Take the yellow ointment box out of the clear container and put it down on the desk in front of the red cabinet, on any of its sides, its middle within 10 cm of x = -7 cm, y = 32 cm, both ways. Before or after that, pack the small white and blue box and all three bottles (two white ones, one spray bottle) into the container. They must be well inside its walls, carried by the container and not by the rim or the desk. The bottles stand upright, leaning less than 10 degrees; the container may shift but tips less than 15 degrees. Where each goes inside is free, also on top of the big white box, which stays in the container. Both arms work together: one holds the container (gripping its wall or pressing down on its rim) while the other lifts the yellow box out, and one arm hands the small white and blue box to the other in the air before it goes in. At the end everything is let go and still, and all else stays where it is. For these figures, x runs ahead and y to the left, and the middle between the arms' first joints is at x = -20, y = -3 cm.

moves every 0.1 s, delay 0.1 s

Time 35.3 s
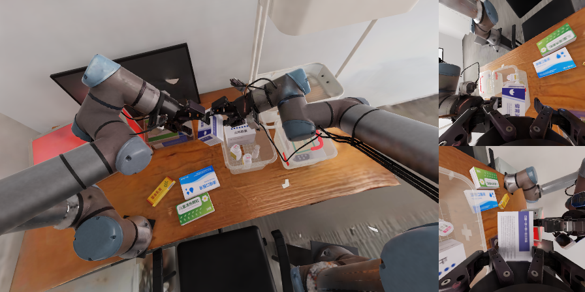C564 R484632341415553499447416503069 L476622329560580500420560499087

R525506518504494466490 L451532538495502530500
R542511529506492454490 L459542538495502529500
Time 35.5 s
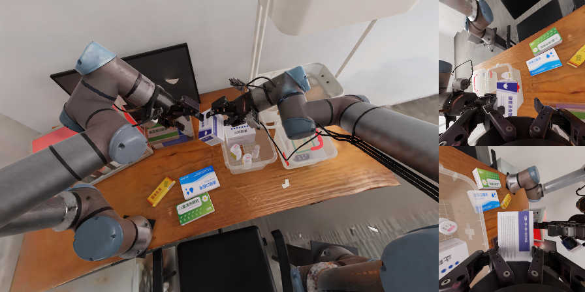C564 R487633343423564498436423501069 L468625335547588498412547498087

R559521540507490445490 L472535528496501521500
R570529546507489440490 L482524518498501513500
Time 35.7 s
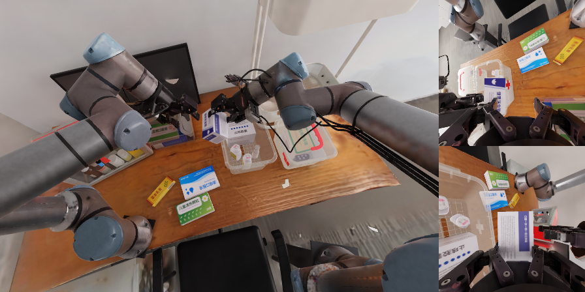C564 R491634346435576498424435498069 L465629338540592496408540498087

R569537544507488438490 L490514510499500507500
R564541541507488436490 L495507505499500503500
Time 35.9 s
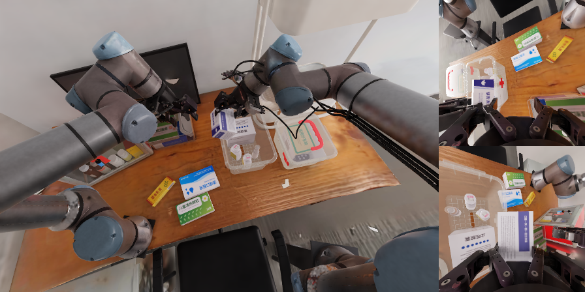C564 R500639352456590498410456493069 L463632340535593495406535498087

R550546533505491450490 L498504503
R538549526504493463490 L499502502
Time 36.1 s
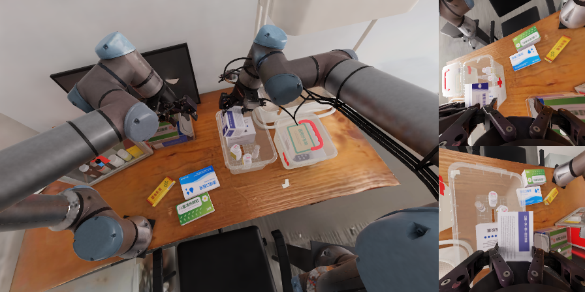C564 R507644356481598498403481487069 L462632341534594495406534498087

R524546517503496478490
R515542511502498488490
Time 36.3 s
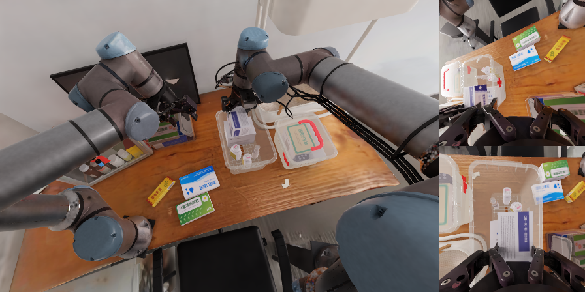C564 R511650359495600499401495484069 L462633341534594495406534498087

R507530506501499494490
R504520502
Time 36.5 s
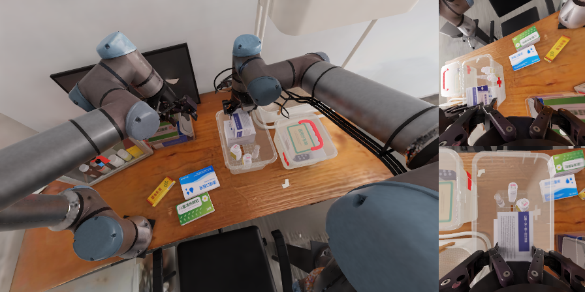C564 R513655361499600500401499484069 L462633341534594495406534498087

R501511500
R500506500
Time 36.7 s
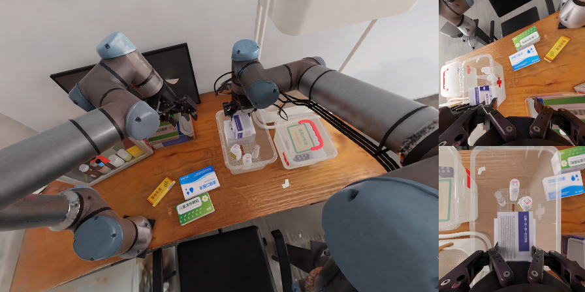C564 R513657361500600500401500484069 L462633341534594495406534498087

R500503499
R500502499
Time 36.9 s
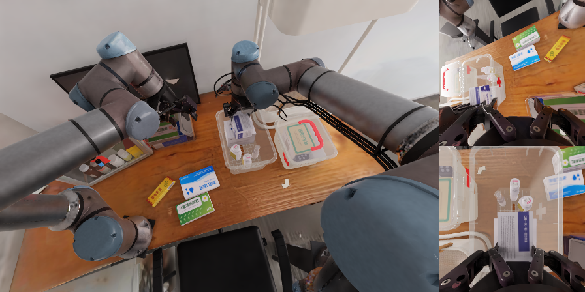C564 R513657361500600500401500484069 L462633341534594495406534498087

hold
hold
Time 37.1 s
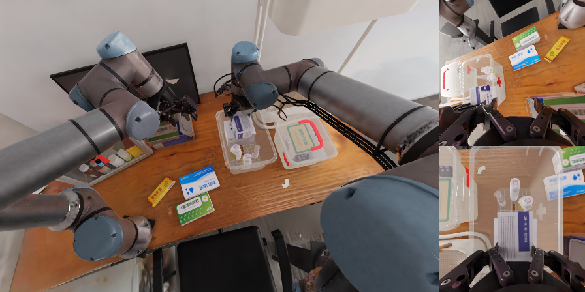C564 R513658361500600500401500484069 L462633341534594495406534498087

R500500500500500500519
R500499500500500500519
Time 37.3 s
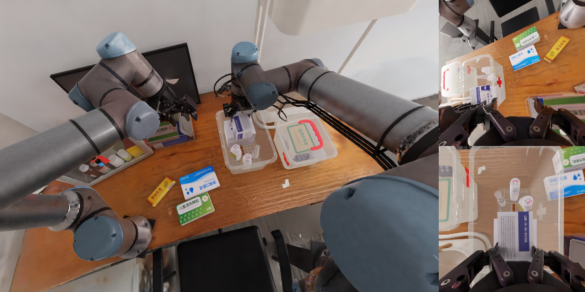C564 R513658361500600500401500484069 L462633341534594495406534498087

R500499500500500500519
R500498500500500500519
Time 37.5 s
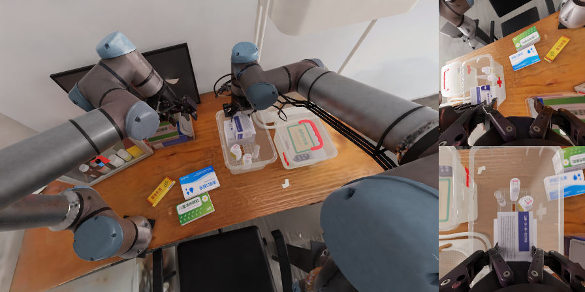C564 R513658361500600500401500484070 L462632341534594495406534498087

R500486500500500500517
R500473500
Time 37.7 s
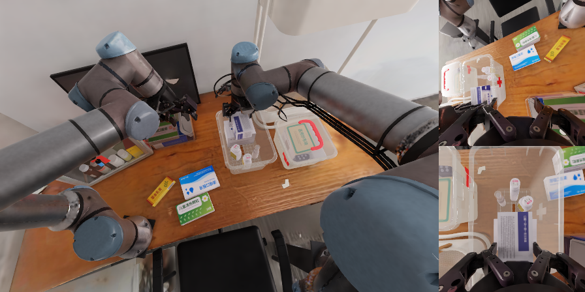C564 R513657360500600499401500484087 L462632341534594495406534498087

R500452501
R500433501
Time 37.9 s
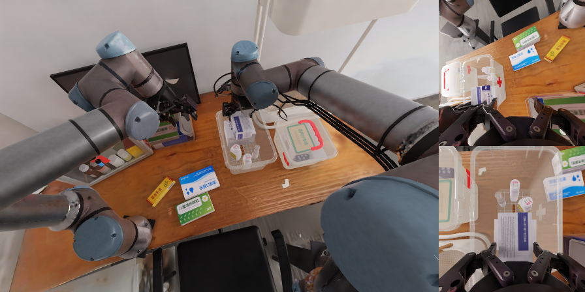C564 R513654360501600499401500484087 L462632341534594495406534498087

R500433501
R500437501
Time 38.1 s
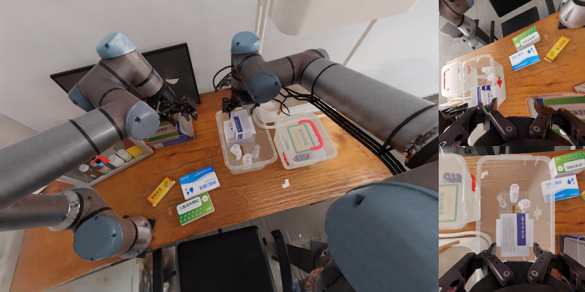C564 R513645361500600499401500484087 L462632341534594495406534498087

R500454501
R500470500
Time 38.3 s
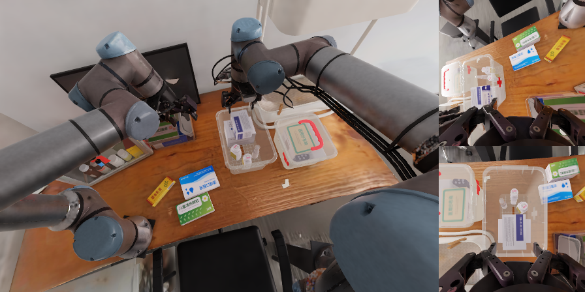C564 R513640361500600499401500484087 L462632341534594495406534498087

R500482500
R500490500
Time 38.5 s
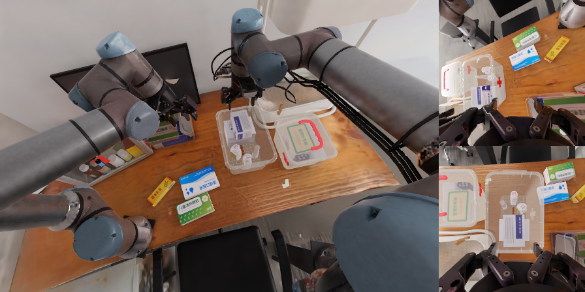C564 R513637361500600499401500484087 L462633341534594495406534498087

R500493501
R500495501
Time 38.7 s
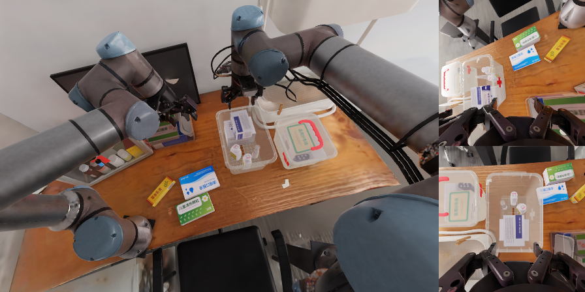C564 R513636361500600499401500484087 L462633341534594495406534498087

R500496501
R500498500
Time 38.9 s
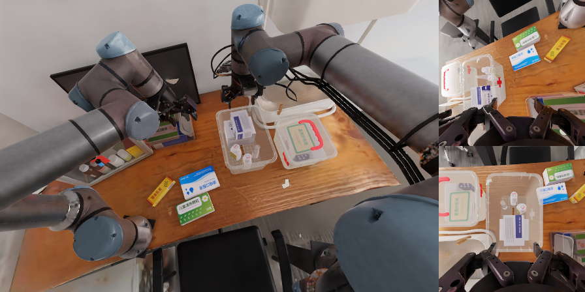C564 R513635361500600500401500484087 L462633341534594495406534498087

hold
hold
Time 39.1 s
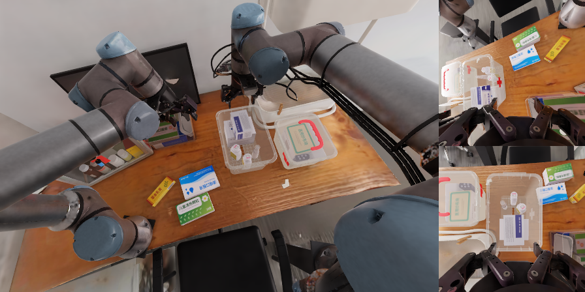C564 R513635361500600500401500484087 L462633341534594495406534498087

hold
hold
